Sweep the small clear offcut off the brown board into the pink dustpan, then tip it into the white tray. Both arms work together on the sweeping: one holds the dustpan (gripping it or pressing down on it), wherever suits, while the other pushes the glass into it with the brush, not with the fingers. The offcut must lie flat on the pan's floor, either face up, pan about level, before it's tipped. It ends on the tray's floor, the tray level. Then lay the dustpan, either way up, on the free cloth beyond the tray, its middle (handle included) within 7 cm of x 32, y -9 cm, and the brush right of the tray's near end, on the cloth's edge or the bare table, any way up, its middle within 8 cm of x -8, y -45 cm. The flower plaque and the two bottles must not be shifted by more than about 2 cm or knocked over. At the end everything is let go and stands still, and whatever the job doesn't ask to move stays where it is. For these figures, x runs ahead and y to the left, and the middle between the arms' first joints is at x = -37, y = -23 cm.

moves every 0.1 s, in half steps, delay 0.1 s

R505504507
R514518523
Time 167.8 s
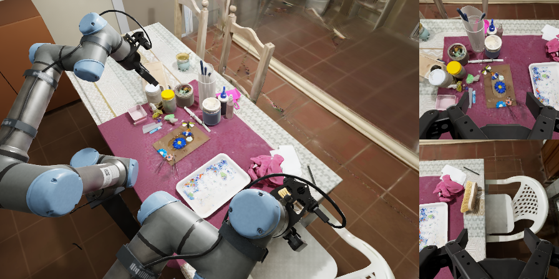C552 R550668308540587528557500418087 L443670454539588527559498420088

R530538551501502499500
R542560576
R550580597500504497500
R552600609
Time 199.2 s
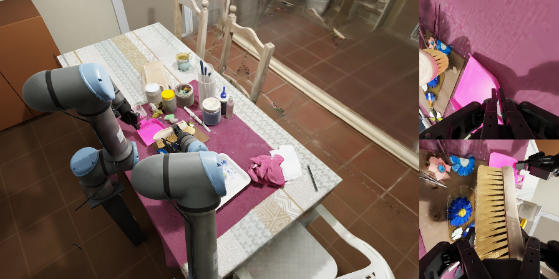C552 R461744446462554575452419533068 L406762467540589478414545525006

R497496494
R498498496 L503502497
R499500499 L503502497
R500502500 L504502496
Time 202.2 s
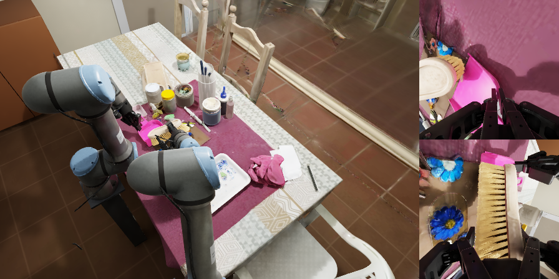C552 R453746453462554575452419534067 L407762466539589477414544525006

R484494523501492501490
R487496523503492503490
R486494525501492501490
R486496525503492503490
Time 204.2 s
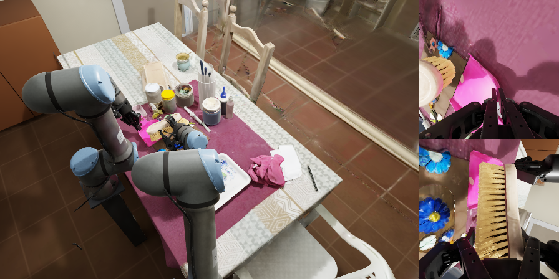C552 R453739455454551572451417528067 L407762466539589477414544525006

R505490494
R504490496
R506490497
R506490497
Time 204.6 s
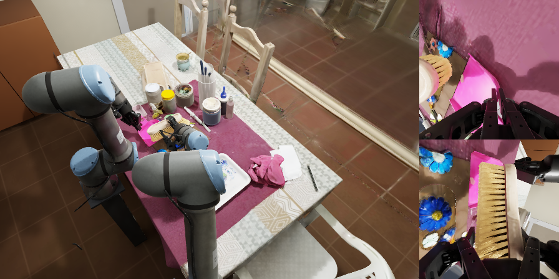C552 R454738454454551572451417528067 L407762466539589477414544525006

R504490496
R503492497
R503492497
R503492497
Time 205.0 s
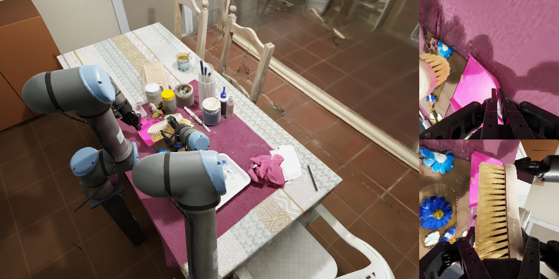C552 R455738454454551572451417528067 L407762466539589477414544525006

R504490496
R504490496
R506490497
R503492497
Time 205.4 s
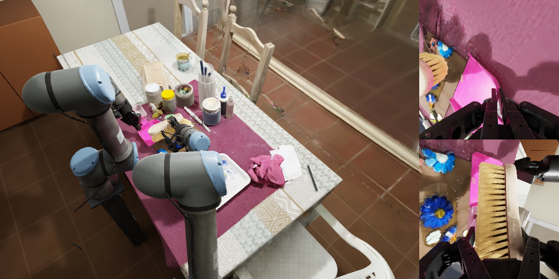C552 R456738453454551572451417528067 L407762466539589477414544525006

R503492497
R503492497
R501492499
R500492500
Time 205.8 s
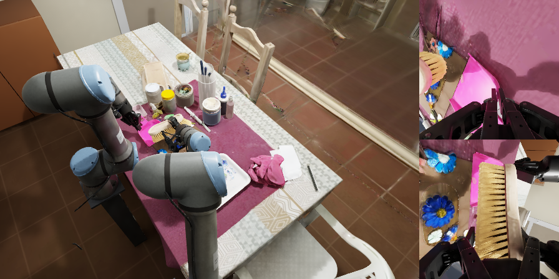C552 R456737452454551572451417528067 L407762466539589477414544525006

R500492500
R500492500
R500494500
hold
hold
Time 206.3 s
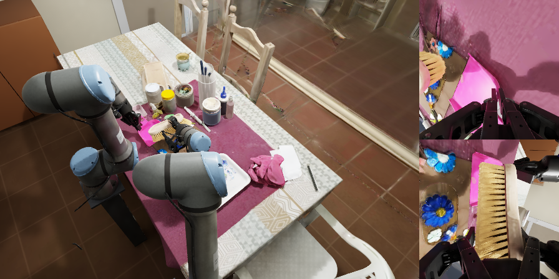C552 R456737452454551572452417527067 L407762466539589477414544525006

R503510500500504497490
R504522498500510494490
R503526500501510493490
R501530499501512493490
R504532498501512493490
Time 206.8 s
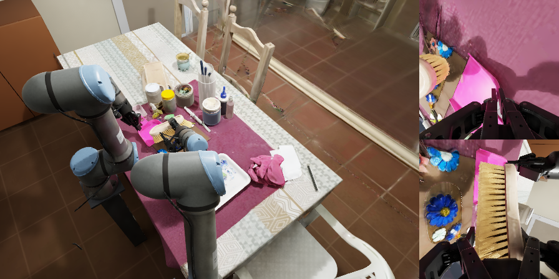C552 R457739452459552575450418529067 L407762466539589477414544525006

R503530497500512494490
R503522500500506497490
R499516501
R500516500
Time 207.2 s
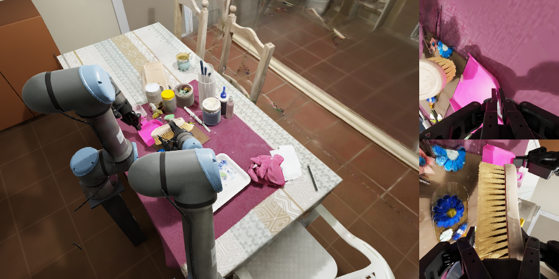C552 R457743452465553577450420532067 L407762466539589477414544525006

R500516500
R497512503
R495508506
R489504512
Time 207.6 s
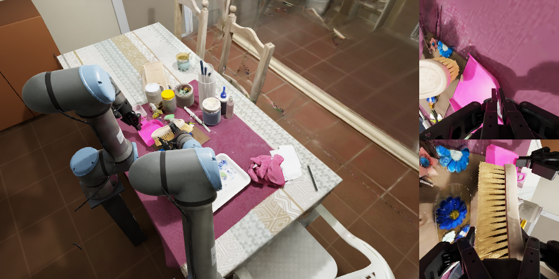C552 R457745452465553577450420532067 L407762466539589477414544525006

R485504514
R484504518
R484502518500498500490
R484500521
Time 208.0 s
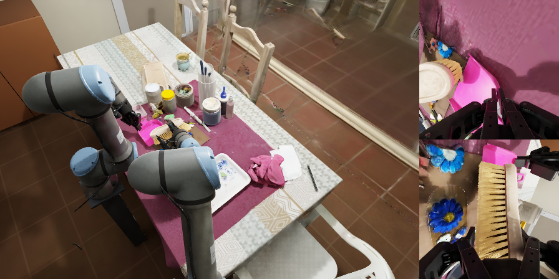C552 R455746454465553577450420532067 L407762466539589477414544525006

R480498519500496500490
R481498521500496500490
R481500521501496501490
R481500521501496501490
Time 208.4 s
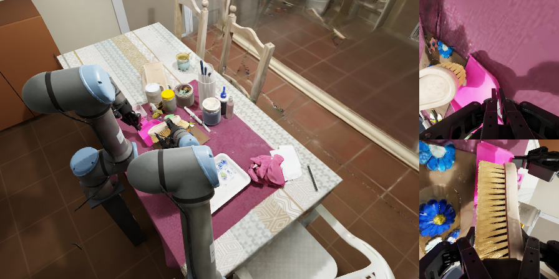C552 R452745458463552577449419530067 L407762466539589477414544525006

R481500521500496503490
R483500522499496501490
R483502519500496500490
R493492507
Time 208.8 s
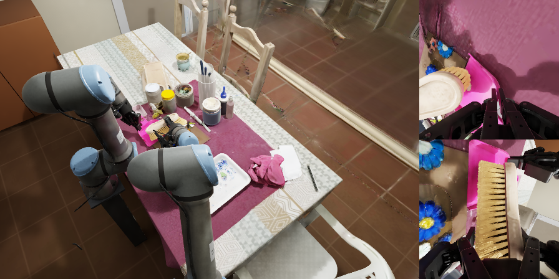C552 R449744461460552576449419529067 L407762466539589477414544525006

R504484496
R512474487
R515472486
R509480490
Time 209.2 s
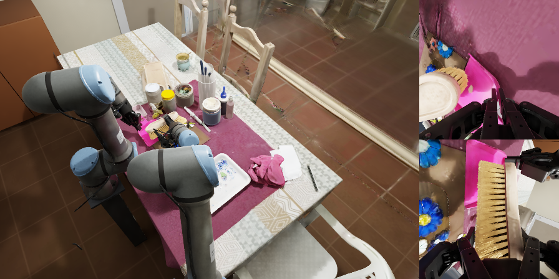C552 R450742461460552576449419528067 L407762466539589477414544525006

R511486491
R511494491
R514492488
R511494488
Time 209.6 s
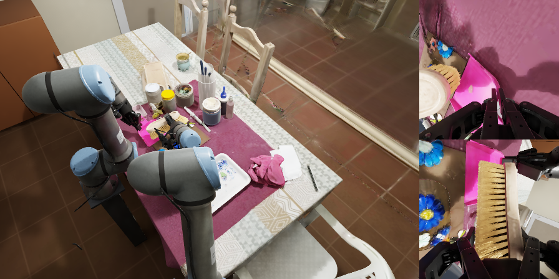C552 R452739459460552576449419528067 L407762466539589477414544525006

R511492488
R510494492
R510494492
R507496493
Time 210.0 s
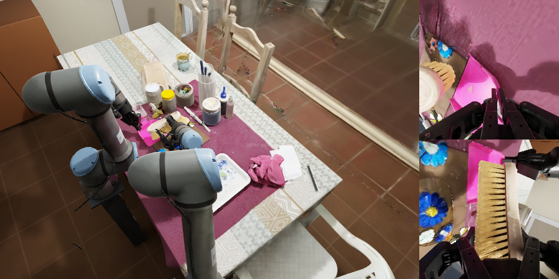C552 R454738457460552576449419528067 L407762466539589477414544525006

R507496493
R507496495
R507496495
R505496494
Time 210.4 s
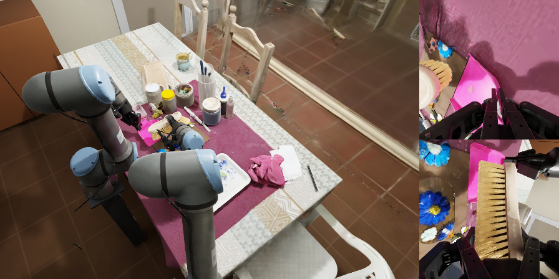C552 R455737456460552576449419528067 L407762466539589477414544525006

R504496496
R504498496
R504498496
R504498496
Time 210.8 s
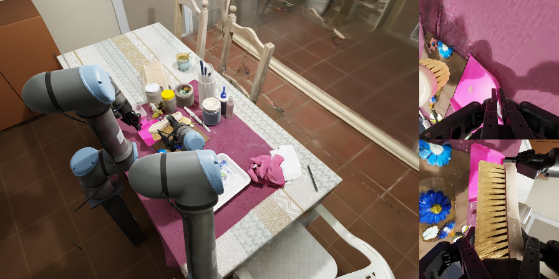C552 R455737455460552576449419528067 L407762466539589477414544525006

R506496497
R506496497
R504498496
R503498497
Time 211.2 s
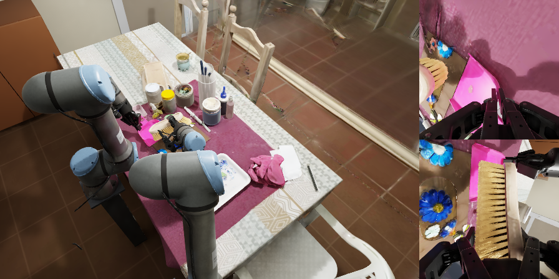C552 R456737455460552576449419528067 L407762466539589477414544525006

R503498497
R506496497
R504498496
R503498497
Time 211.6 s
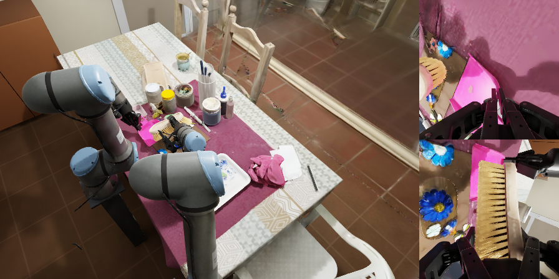C552 R457736454460552576449419528067 L407762466539589477414544525006

hold
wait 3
R507494493497500500490
R512488484496500502490
R519484476493500502490
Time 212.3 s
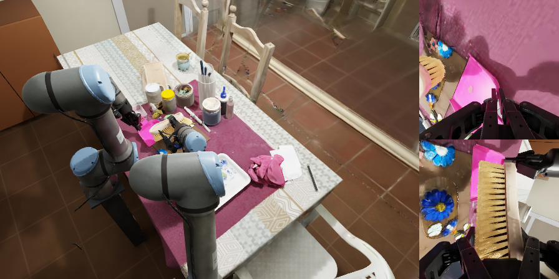C552 R457736453460552576449419529067 L407762466539589477414544525006

R517484475
R519484476494500500490
R516484477494500500490
R517484478494500500490
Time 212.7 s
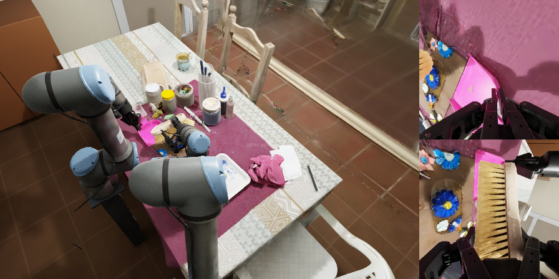C552 R461733449460555573449420532067 L407762466539589477414544525006

R515486481494500500490
R514488478494500500490 L500496500499500499494
R514490475493500502490 L500492503496500496494
R516492471493500502490 L499486504493500493494
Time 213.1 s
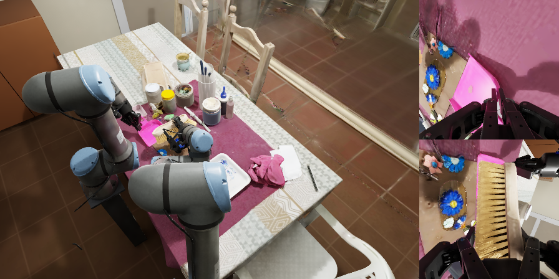C552 R463730445459557571449421534067 L407762466539589477414544525006

R517492472493500502490 L499486504493500493494
R517490472493500499490 L497486503493500493494
R517490472493500499490 L499488504494500492494
R517490472492500500490 L497488506494500492494
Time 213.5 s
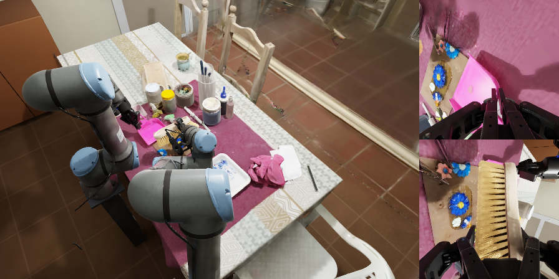C552 R466729440459560569450422538067 L407759466543586473416549522006

R513494477493500502490 L499490504494500495494
R511496475493500502490 L506490497
R511498473494500500490 L512490492497500497494
R514500470492502500490 L519490488
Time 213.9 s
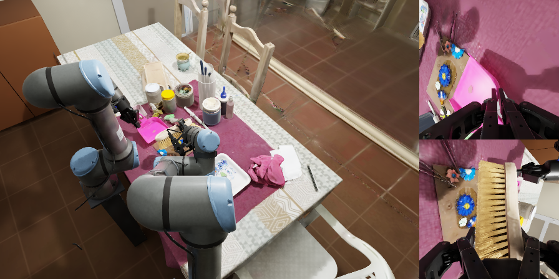C552 R468727435459563566450424542067 L407757466546584470418553521006

R514500470492502500490 L521490489
R514500470490500502490 L522490488499500499494
R514500470492500500490 L521490486
R513500468492500500490 L521490486
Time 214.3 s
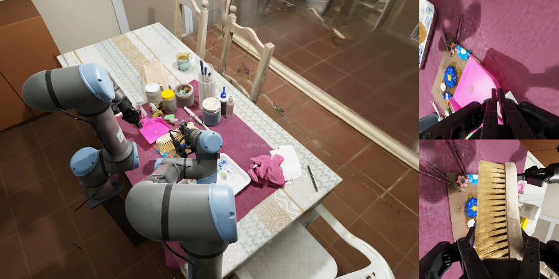C552 R470727430459566563451426546067 L411756464547583469418554520006

R510500474492500500490 L515492489499500499494
R511502473492500500490 L518494489
R510502474492500500490 L519494488
R511502470492500500490 L523492486
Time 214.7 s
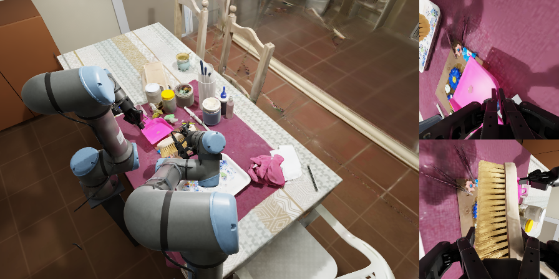C552 R473728424459570559451429550067 L414754462548582468419555520006

R511502470490500502490 L522492485
R513504468490500502490 L522492485
R513502468492502500490 L522492485
R513504468492502500490 L523492486
